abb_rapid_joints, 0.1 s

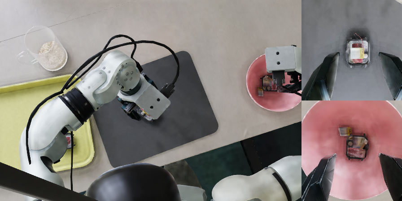R joints -45 -83 51 42 24 -19 82, 228 -344 62, -1 31 -95, 97 -23 -8, 53. L joints -79 19 -69 23 -4 5 -84, 232 -45 41, -35 -24 -91, -58 81 1, 52. Camera 78 -18 946, 18 -4 -98, -23 -97 0
T_ROB_R: MoveAbsJ [-45.5,-83.4,51.3,42.2,23.8,-18.8,82.0], vmax, fine, tool0;
T_ROB_R: g_MoveTo 52.8;
T_ROB_L: MoveAbsJ [-79.4,18.6,-69.0,23.2,-3.9,5.2,-83.7], vmax, fine, tool0;
T_ROB_L: g_MoveTo 51.9;

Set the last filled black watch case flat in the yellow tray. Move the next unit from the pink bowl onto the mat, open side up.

T_ROB_R: g_MoveTo 51.1;
T_ROB_L: MoveAbsJ [-81.3,18.6,-72.0,25.1,-6.4,3.5,-82.5], vmax, fine, tool0;
T_ROB_L: g_MoveTo 52.3;
